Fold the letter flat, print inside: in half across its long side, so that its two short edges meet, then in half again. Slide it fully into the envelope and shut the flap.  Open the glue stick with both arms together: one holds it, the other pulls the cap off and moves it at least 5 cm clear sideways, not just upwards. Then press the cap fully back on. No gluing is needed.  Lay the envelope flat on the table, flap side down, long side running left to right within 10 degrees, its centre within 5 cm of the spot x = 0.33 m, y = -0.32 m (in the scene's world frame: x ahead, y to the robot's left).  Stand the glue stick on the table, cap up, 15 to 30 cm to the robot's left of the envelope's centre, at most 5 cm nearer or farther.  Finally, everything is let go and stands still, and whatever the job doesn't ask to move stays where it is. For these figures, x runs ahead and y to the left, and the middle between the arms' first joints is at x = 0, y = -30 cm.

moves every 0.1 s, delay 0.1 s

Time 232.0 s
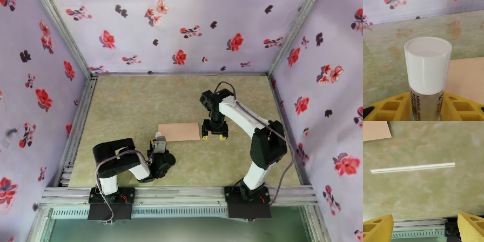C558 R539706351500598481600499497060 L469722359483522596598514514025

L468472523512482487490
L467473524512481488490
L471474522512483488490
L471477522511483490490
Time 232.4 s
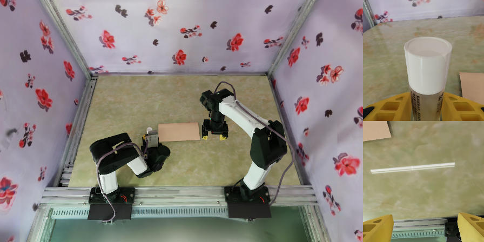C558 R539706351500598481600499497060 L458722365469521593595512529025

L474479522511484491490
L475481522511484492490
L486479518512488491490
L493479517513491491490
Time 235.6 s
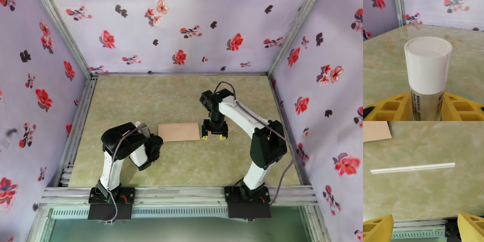C558 R539706351500598481600499497060 L446724373451514586587502549025

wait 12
L500503500
L500505500
L500507500
L500510500
L500511500
L500511499
L500510500
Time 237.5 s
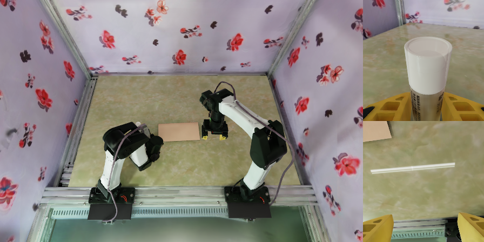C558 R539706351500598481600499497060 L446725373451515586587503549025

L500509500
L500508500
L500506500
L500505500
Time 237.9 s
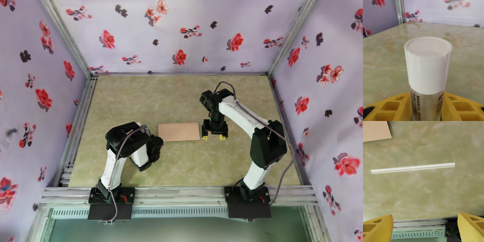C558 R539706351500598481600499497060 L446726373451514586587502549025

L500506500
L500505499
L500503499
L500503499
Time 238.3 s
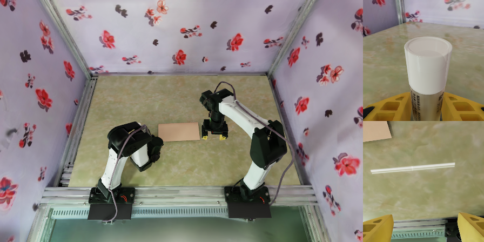C558 R539706351500598481600499497060 L446727374451514586587500549025

L499503499
L499503499
L500503499
L500503499
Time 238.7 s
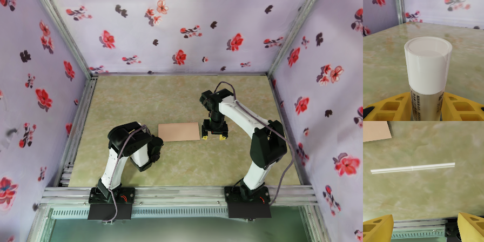C558 R539706351500598481600499497060 L446727374451514586587500549025

L500503499
L499503499
L499503499
L499503499
L500503499
L500503499
L499503499
L499503500
L499502500499501501540
L500502499499501501540
L501501500499501500531
L501495501
L501493501
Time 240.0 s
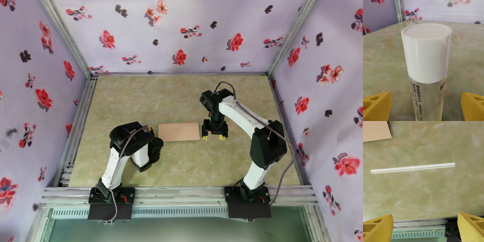C558 R539706351500598481600499497060 L446729373451515586587504549063

L501491501502500498500
L504489497503500497500
L506486493503500497500
L509483487504499496500
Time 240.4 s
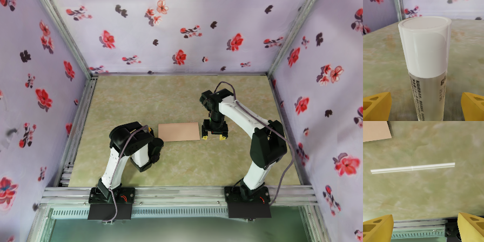C558 R539706351500598481600499497060 L446730373452516586588507548063

L510481481505499496500
L508477479505499497500
L503475479504499498500
L500466482504502498500
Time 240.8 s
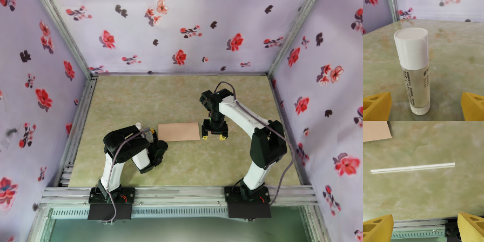C558 R539706351500598481600499497060 L452725368456517588590505544063

L500459484504505498500
L500456486503508499500
L503455488502510500500
L504465491500510501500
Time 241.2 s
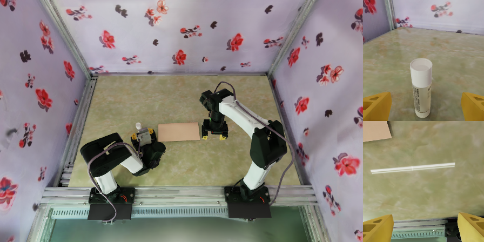C558 R539706351500598481600499497060 L452712364463515592593499538063

L504474493499509502500
L503488495498507503500
L502496496498505503500
L502498497499503502500
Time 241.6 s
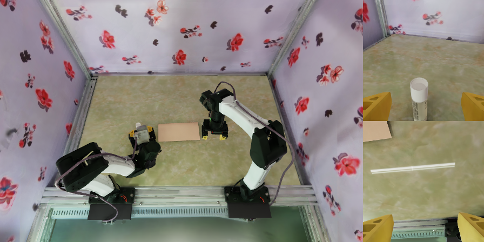C558 R539706351500598481600499497060 L453706363469515594595501531063

L502497498
L502495498
L502495498
L501495498502501498500
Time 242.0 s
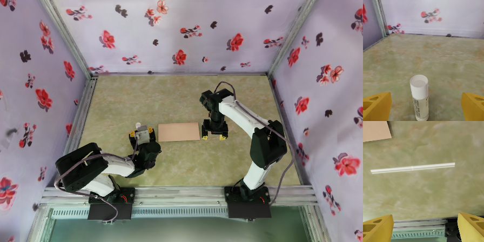C558 R539706351500598481600499497060 L453707362470516594595504530063

L500495499
L500496500
L501496501
L501497501
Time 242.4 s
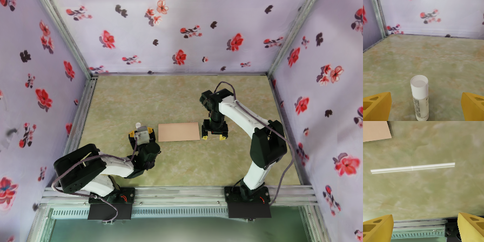C558 R539706351500598481600499497060 L453706362470515594595504530063

L501497501
L501498500
hold
hold
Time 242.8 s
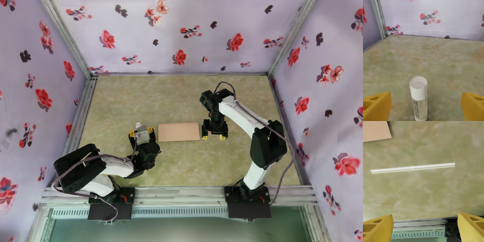C558 R539706351500598481600499497060 L453706362471515594596502529063

hold
hold
hold
hold
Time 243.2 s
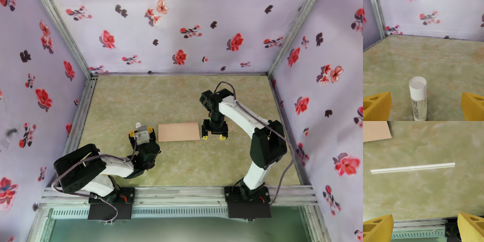C558 R539706351500598481600499497060 L453706362471515594596502529063

hold
hold
hold
hold
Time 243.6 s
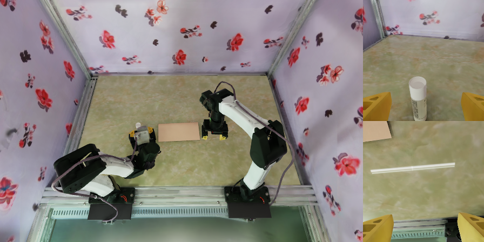C558 R539706351500598481600499497060 L454706362471515595596502529063

hold
hold
hold
hold
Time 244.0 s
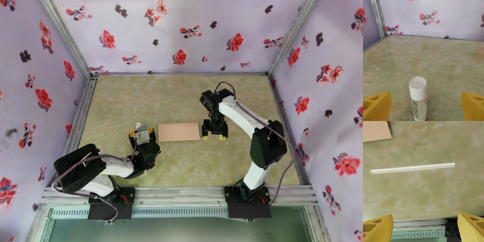C558 R539706351500598481600499497060 L454706362471515595596502529063

done
